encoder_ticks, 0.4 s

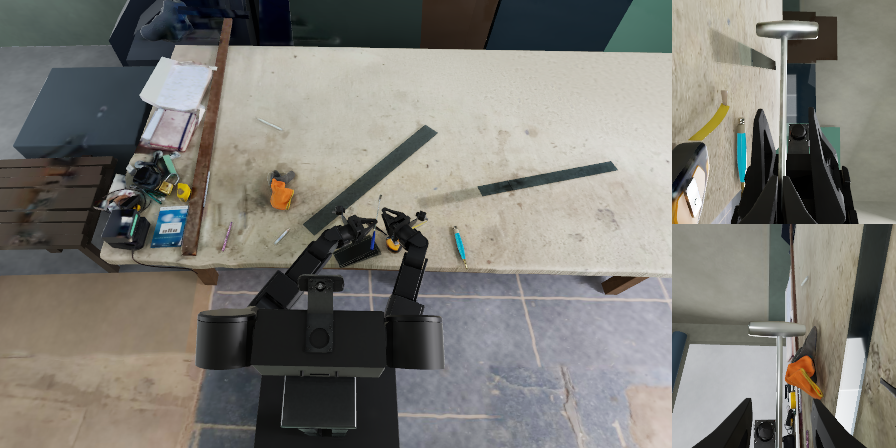R joints -14 0 -18 -85 -81 -8 57, 522 -195 121, 79 61 -6, -1 -7 -100, 31. L joints 24 3 -36 73 97 6 -27, 486 -155 120, 47 -88 -6, -2 -8 100, 3. Camera -190 -35 1278, 50 1 -87, 2 -100 0
1883,2050,1839,1083,1123,1958,2699,31,2325,2085,1634,2874,3152,2112,1744,3

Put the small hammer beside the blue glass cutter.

1877,2054,1873,1096,1117,1959,2690,32,2325,2085,1634,2874,3152,2112,1744,0
